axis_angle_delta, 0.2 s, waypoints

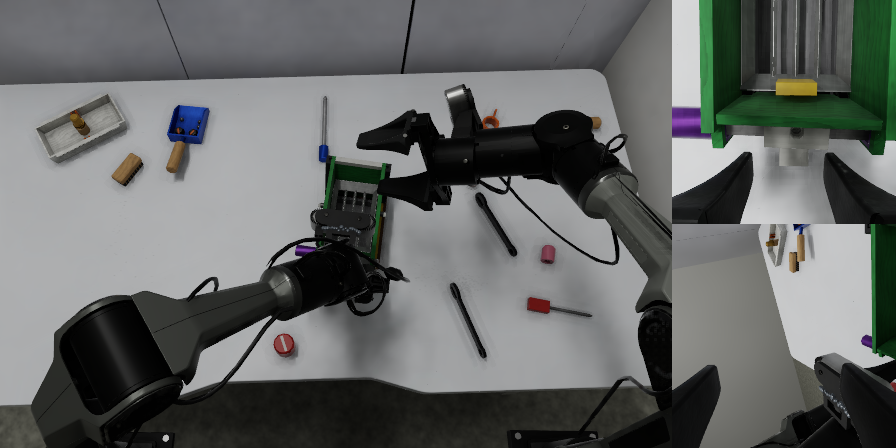R 355 -50 250, 18 91 -37, -25 -33 -91, 81. L 260 1 58, 25 -4 -97, -14 -99 0, 51. Camera 9 2 853, 40 0 -92, -1 -100 -1

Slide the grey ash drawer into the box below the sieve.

right position: 0.0 0.0 0.0; rotation: 0.72 -0.67 -0.20 0.1; gripper: 8.1
left position: -0.2 -0.2 0.4; rotation: -0.04 -0.40 -0.91 1.3; gripper: 4.7
